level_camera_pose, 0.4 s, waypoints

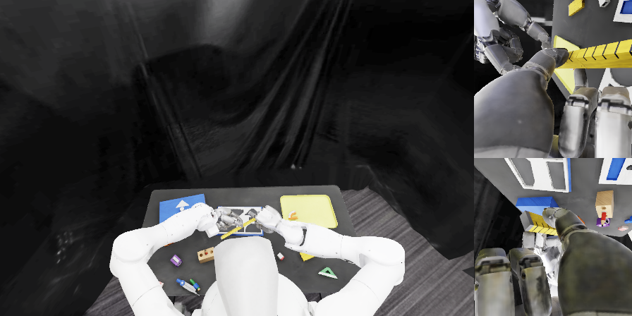R 53 1027 507, -37 82 43, 46 57 -68, 25, tips -44 -79 198, -42 -111 197, -22 -77 99, -3 -78 93, 16 -85 82. L -10 1042 487, 81 44 -38, -11 76 64, 17, tips -46 78 195, -47 104 194, -28 75 100, -8 77 94, 9 86 86. Camera 1231, -2 75 66, 100 3 0
R513757377463582543546557432025t500500500i500500500m500500500r500500500l500500500 L497761372581544462489576564017t500500500i500500500m500500500r500500500l500500500

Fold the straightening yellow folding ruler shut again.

R512758377463582544546557432028t500499500 L497761372581544461489577563000
